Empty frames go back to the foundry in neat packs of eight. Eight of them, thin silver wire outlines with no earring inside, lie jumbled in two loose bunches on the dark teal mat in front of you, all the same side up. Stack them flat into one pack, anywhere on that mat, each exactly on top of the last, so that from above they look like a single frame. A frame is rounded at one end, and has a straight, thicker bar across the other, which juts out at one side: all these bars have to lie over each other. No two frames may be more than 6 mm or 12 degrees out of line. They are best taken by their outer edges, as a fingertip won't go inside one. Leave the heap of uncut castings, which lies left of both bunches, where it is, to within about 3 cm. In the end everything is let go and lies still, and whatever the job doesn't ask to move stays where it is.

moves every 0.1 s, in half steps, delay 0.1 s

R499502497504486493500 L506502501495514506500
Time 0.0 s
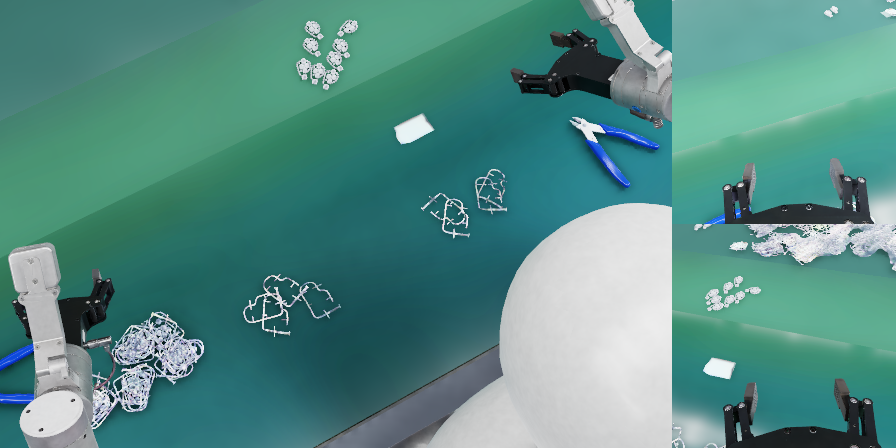C569 R564770413441557558569499572071e621763305 L420768336477557579597506524071e487765237

R497504492505472485500 L513504502489528513500
R499508488506466479500 L521508499486534515500
R500508487508466479500 L527512500486534515500
R500510482507466481500 L533514501486534515500
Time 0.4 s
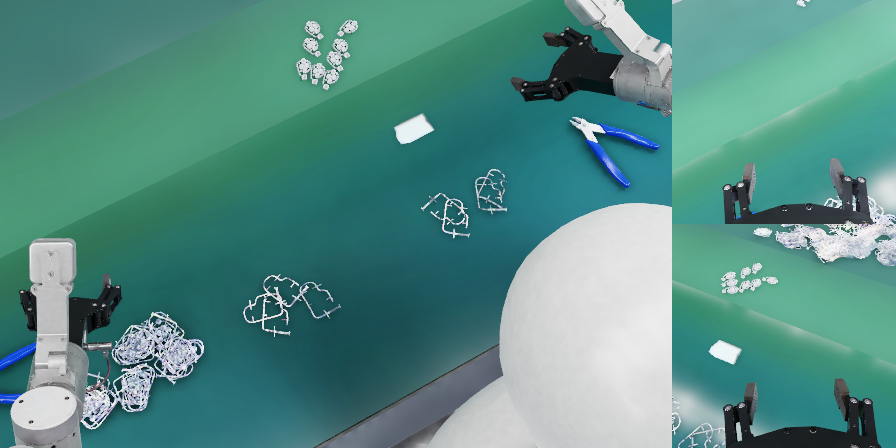C569 R563771411437561548553489584071e628760309 L424769337488562578599516503071e480762233

R497514479505468480500 L538516501487534513500e445466454
R497514479506468479500 L539516502487534513500e441462453
R497512479508466479500e563454536 L537520498485534517500
R496512480507466481500e565446539 L542518501486534515500
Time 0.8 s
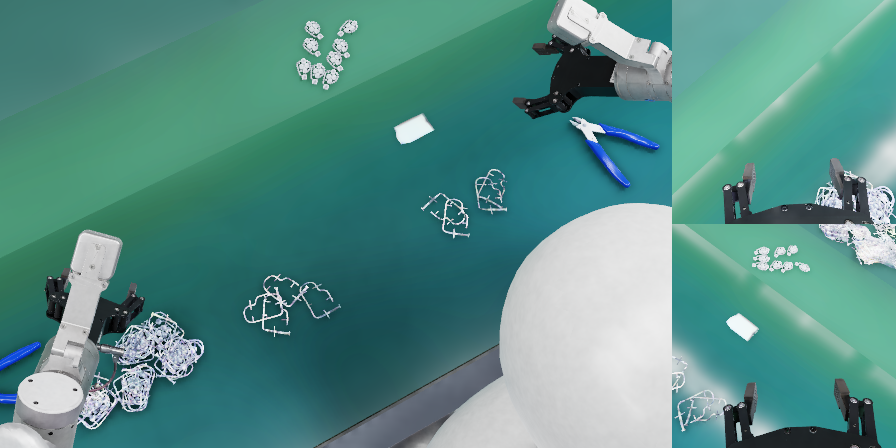C569 R561772406434567535529479593071e637754315 L432772337500568574594525477071e470755226

R503516481506466479500 L539516502486534515500
R499514479506466479500 L537512503487534516500e438450480
R496510480508466479500 L537512503487534516500e434444480
R496508480509466482500e541440543 L537516498485534517500
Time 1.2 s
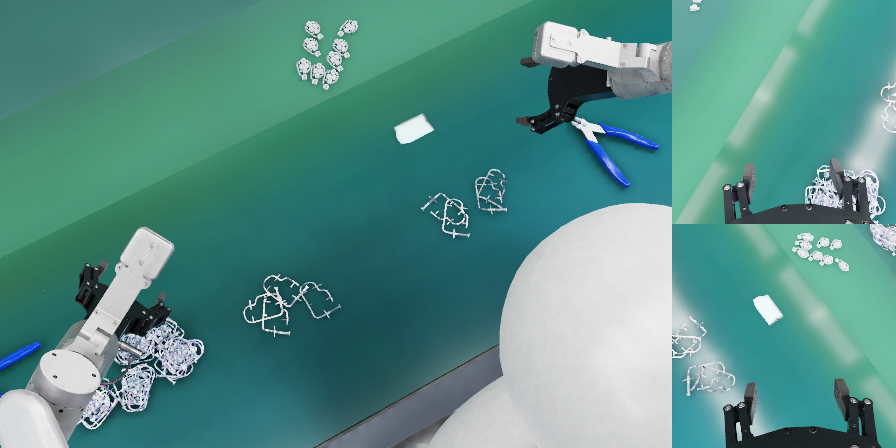C569 R560776402437575523502473596071e646744323 L440775338509575566583531453071e460748224

R498508481509468482500e542432546 L539514502486534515500
R505512485509468478500 L537512503487534516500e450454511
R497510483508466479500 L536510504488534514500e446448513
R495506484507466481474e511446546 L533512501487534516474
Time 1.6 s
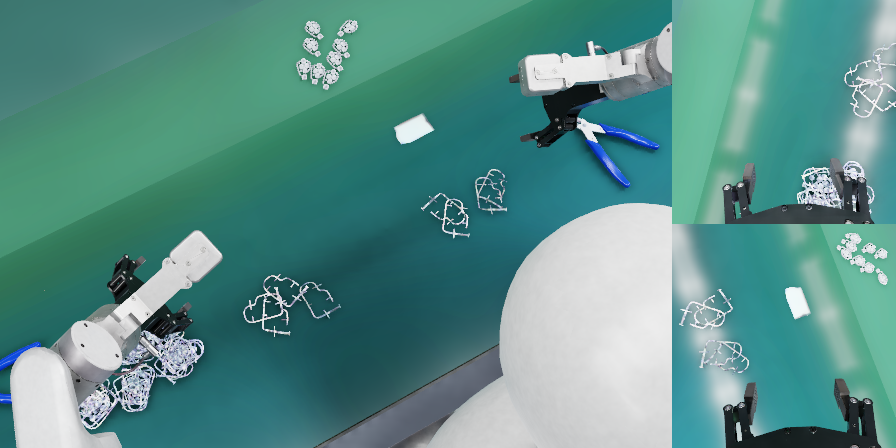C569 R559778397444582512475469592071e651734331 L449778338516582555565534432071e451741226

R495504484509466482474e510444547 L537512503487534516474
R502504487510466480482 L538510505487534516483
R497504483510466480500 L538510505488534514500e465464538
R494504486509468482500e488472537 L539510506488534514500e465462538
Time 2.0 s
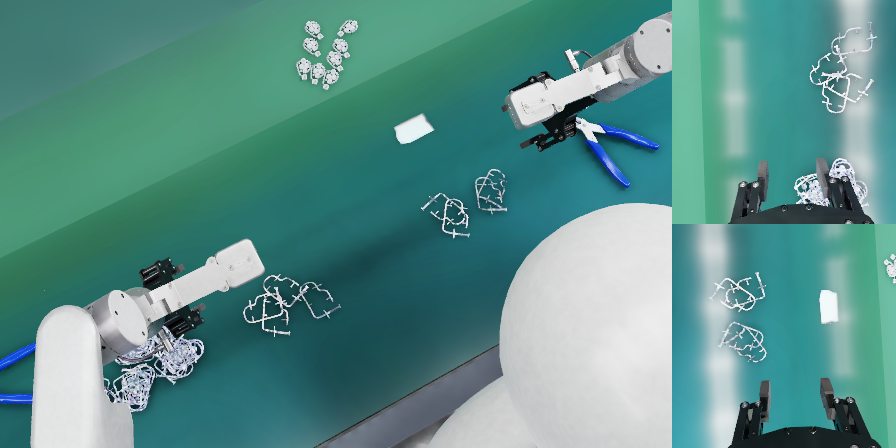C569 R558781392454589503447470579046e651727339 L458781338520589541539532414046e445735234

R491504482508466484500e488470537 L532510503487534518500
R497502487509466482500 L535508506487534516500
R494502486509468482500 L541508507488534514500
R487502485508468484500 L538508505488534514500e477464551
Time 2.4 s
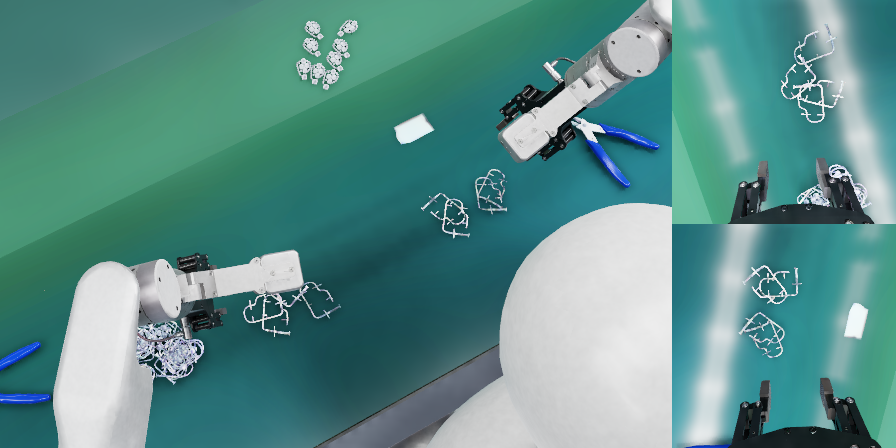C569 R558782388465594499428474565046e648723345 L465784339518594530517527405046e441731242

R487502485507466486500e480464539 L530508506490534515500
R494498495505480489500e492462530 L513502504495520511500
R500494504507482490500 L513502504494520508500
R498498499506476487500 L515504501491524509500e484456541
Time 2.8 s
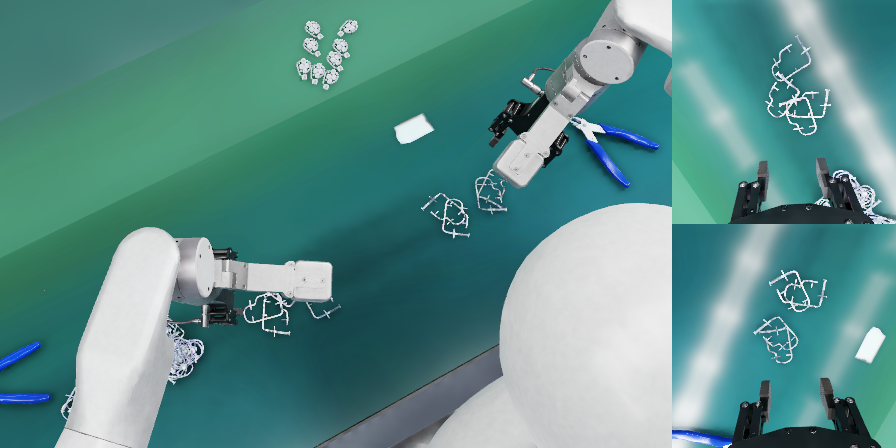C569 R557784385476597496414481547046e644719351 L470785339515597519495520402046e438724251

R496500496505480489500e485468526 L513502502493520510500
R496494500507482490500 L507500504495520511500
R497494501507480490500 L512502504493522510500
R496496498505478489500 L512502504493522510500e492456543
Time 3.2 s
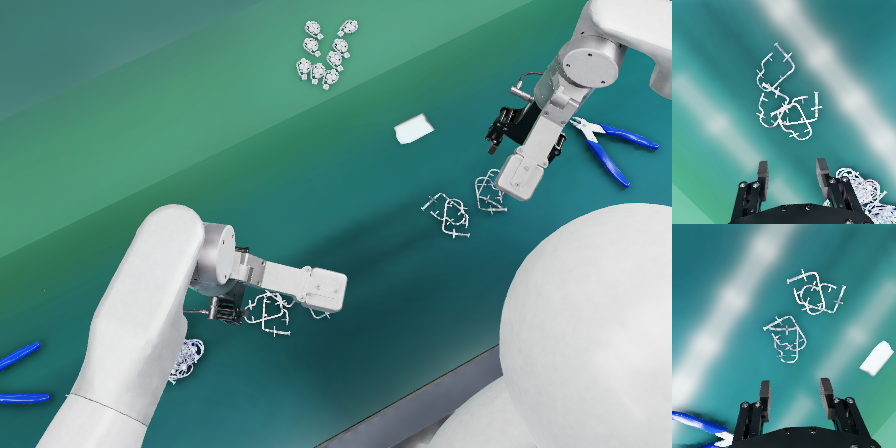C569 R557784384484599496407487534046e641713356 L473786339511599512479514403046e436718258

R496496500504486493500 L505500503495514506500
R496494503504480491500 L501498503493518510500
R498498499507470486500e471456530 L506502501489528513500
R495494502509466482500 L508500502488534514500
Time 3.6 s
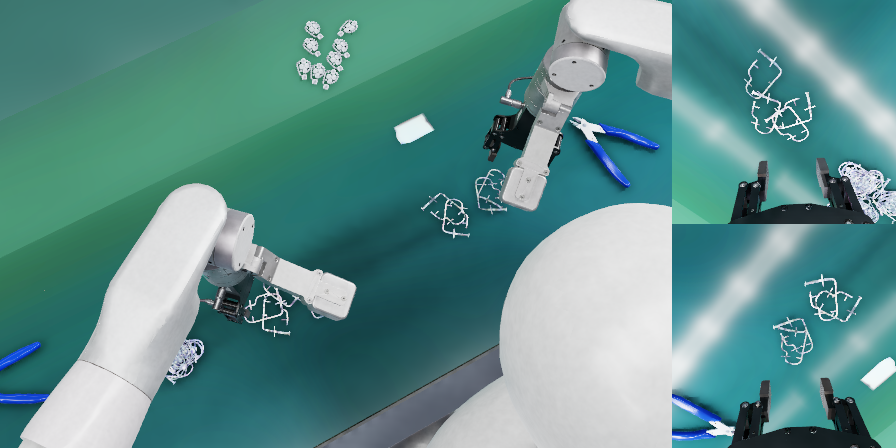C569 R557785383492600497402493520046e638708359 L474787339507600506465508407046e436711264

R493490505511466483500 L502498501487534516500e508438560
R494490508506480492500 L498496504493520510500e506458537
R496492507504494497500 L497496505500506504500
hold
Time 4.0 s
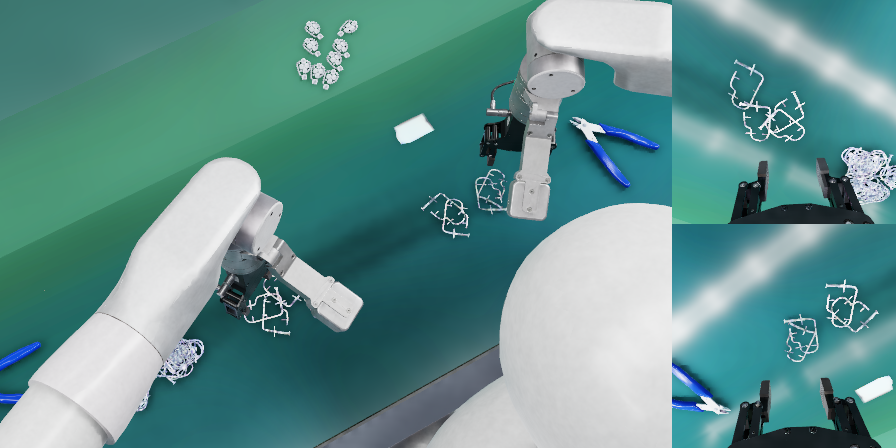C569 R557784383500600500400500505046e633702363 L474787339500600500452500413046e437704272

hold
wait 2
L501510498502492501500
L504518497502484501500
L510530494502482501512
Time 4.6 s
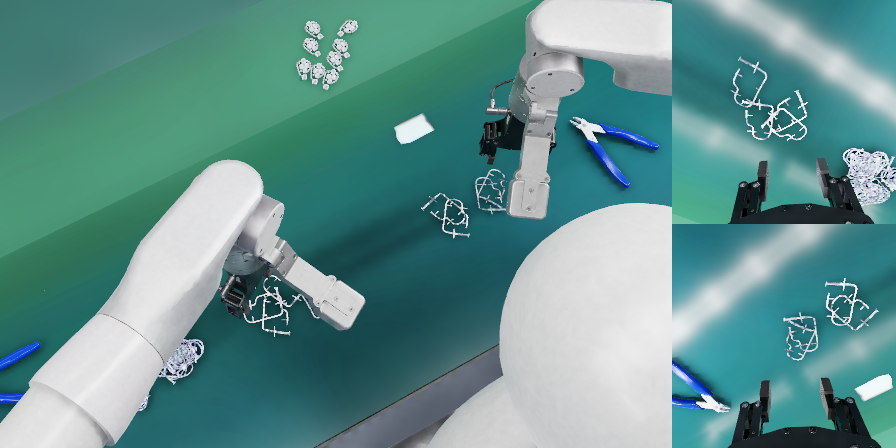C569 R557784383500600500400500505046e633702364 L474788339500600501457501410046e437704272

L512534495504482502512e501486507
L513534493503482499508e502480510
L504526496502484501500
L506516496502490501500
